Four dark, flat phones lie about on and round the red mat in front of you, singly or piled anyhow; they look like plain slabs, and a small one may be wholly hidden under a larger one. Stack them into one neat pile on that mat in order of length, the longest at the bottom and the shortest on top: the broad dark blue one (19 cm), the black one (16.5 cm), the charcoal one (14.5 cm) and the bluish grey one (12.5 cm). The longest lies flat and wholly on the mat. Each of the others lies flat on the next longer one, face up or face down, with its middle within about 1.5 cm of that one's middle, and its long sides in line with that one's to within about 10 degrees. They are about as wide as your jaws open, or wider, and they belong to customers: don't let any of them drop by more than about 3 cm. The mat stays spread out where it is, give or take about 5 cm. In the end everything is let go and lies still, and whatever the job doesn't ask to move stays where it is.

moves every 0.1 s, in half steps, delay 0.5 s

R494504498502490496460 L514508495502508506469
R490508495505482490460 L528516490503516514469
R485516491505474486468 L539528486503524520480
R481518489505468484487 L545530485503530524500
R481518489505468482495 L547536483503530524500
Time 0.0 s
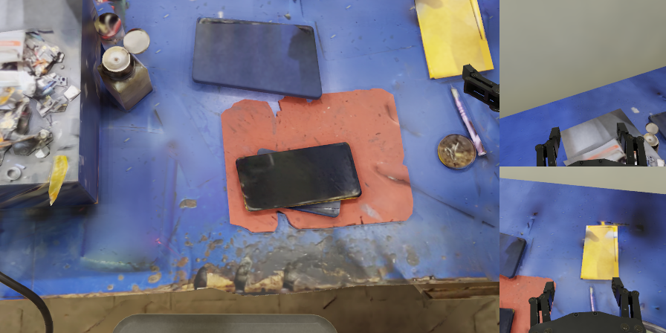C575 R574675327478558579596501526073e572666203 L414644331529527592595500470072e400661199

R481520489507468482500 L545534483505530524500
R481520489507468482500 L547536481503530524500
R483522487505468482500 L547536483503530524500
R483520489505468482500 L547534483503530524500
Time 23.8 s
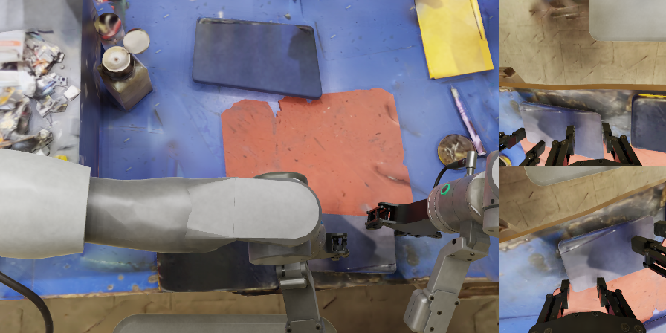C575 R548714284474596507405473516035e615621227 L525714276527596499404527496035e429631276

R483500485498496506500 L520496497
R479502489498496506500 L518500497
R479506491498498506500 L518504499
R479504491498498506500 L516500501
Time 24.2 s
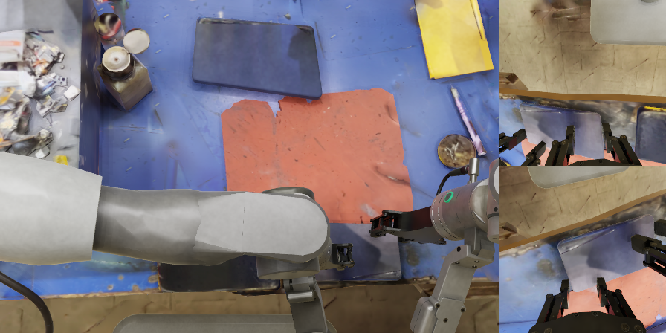C575 R549716282474596506405473515035e616620226 L526716273527596500404527495035e431632276

R477500491498498506500 L516496501
R478498493498498506500 L516494501
R478498493498498506500 L516492501
R478496493498498506500 L516492501
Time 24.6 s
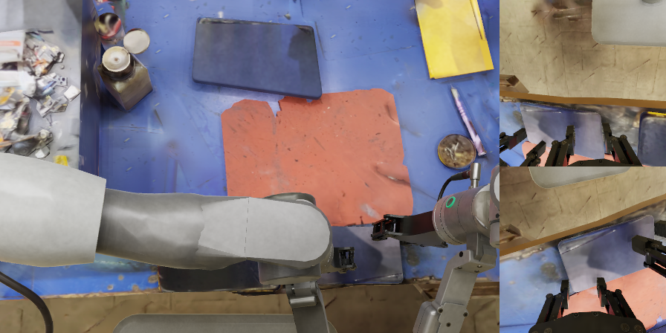C575 R550717281474596506405473514035e616620225 L527717272527596500404527494035e432632276

R478496493498498506500 L516492501
R478496493498498506500 L516492501
R478496493498500506500 L516492501
R492500496500500504500 L504496500500500498500
R506502502502498500500 L492498500498502500500
R514500501 L486496499
R522498501 L482494501
R518486501 L488484499
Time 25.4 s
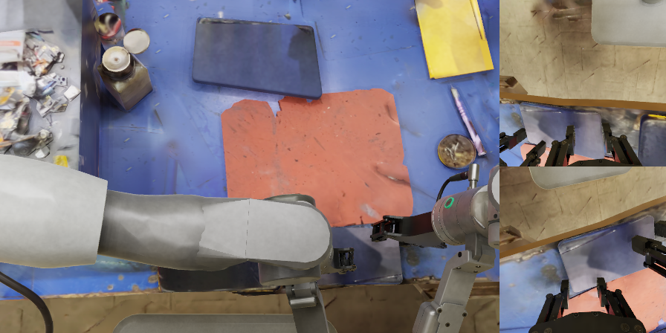C575 R550717281474596506405473514035e616620226 L527717272527596500404527494035e432632276

R510476503 L494474500
R493460526506500502516 L488462529506496500535
R483452551510500501516 L475454555510492499535
R476460563512498501510 L470464568514492501524e475452515
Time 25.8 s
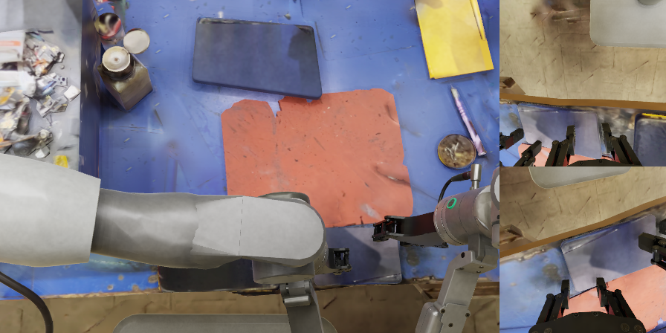C575 R551717281473596506405473513034e616620225 L525717272527596499404527494035e430632276

R472474566512498503500 L470478568514492501506e481454515
R476482565510498501500 L468484570514492503500
R486488541506500500500 L478492543508496502500
R484490543508500502500 L480494543508496502500
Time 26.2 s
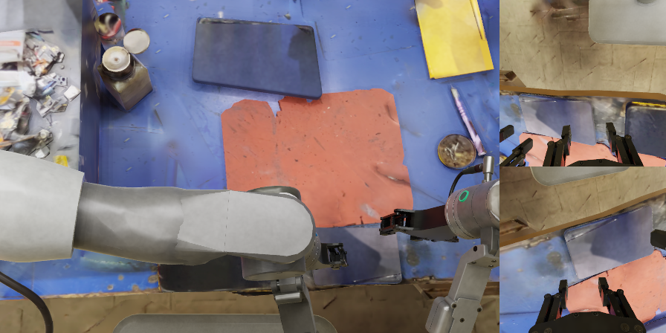C575 R552712284473596508405473513043e617618225 L522712275527596501404527493054e427629277

R481492555508500502500 L473494558510494503500
R474488566510498503500 L466492572514492503500
R484490541508498502500 L479496545508494502500
R484492541508500502500 L478498543508494502500
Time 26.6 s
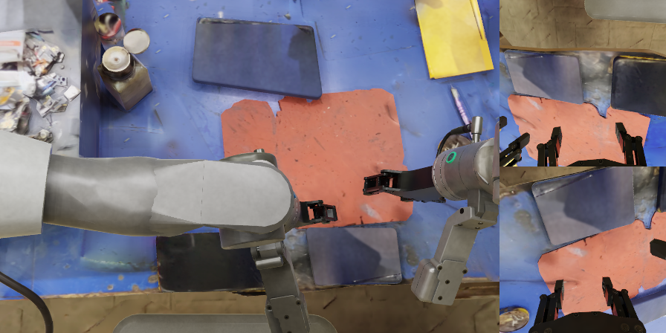C575 R547707296472595514405471510049e614621230 L516707287525596511404526490069e422621279

R479494555508500502500 L475496557512494501500e490480503
R472492566510498503500e470530530 L466496572514492501500e488478503
R484494541508498502500e481522515 L479498547508494502500
R482496539506500504500 L477500545508494502500
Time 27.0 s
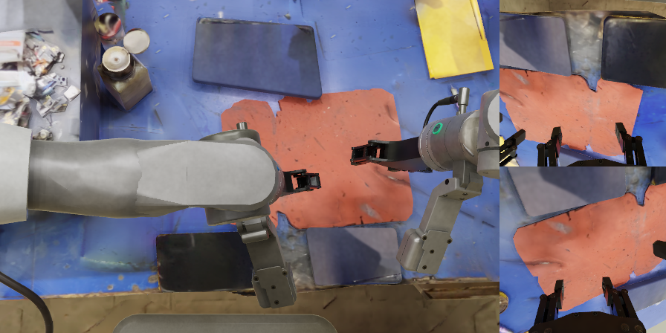C575 R543706306471594519405469507049e611625235 L511706297523596518404525488069e419619279

R479498553508500502500 L473498558512494503500
R474494566510500503500 L466498572514492503500
R484496539506500502500 L481500545508494502500
R486498539506500502500 L476502543508494502500
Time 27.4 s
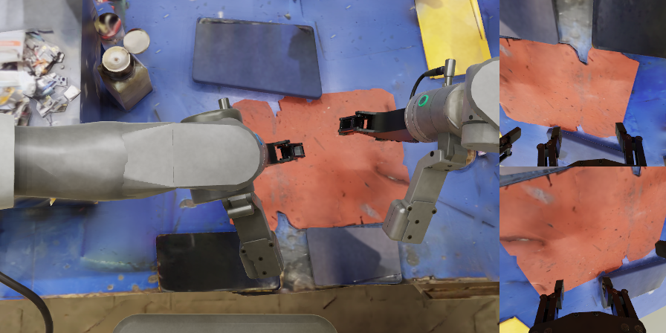C575 R539705316470592524405468504049e607628240 L506705308521594526404526486069e417616279

R481498555510498501500 L473502558510494501500
R474498564510498501500 L464502572512490503500
R484498537 L478500543508494502500
R482500539506500502500 L480502543508496502500
